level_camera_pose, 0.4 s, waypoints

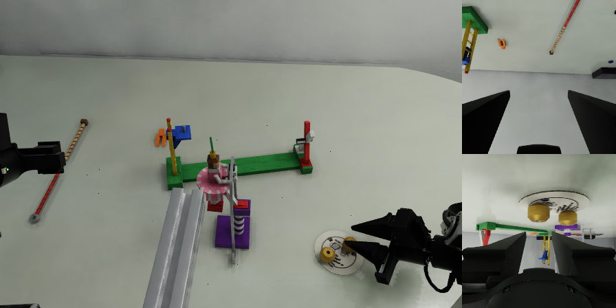R 247 658 367, -73 49 47, -54 1 -84, 36. L -330 449 409, -4 58 81, -100 1 -5, 75. Camera 708, 0 75 67, 100 0 0
R562665342427549547446501416036 L417612352496558581400501495075

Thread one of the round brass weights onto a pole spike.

R563665341427550547446500416037 L417612352496558581400501495077
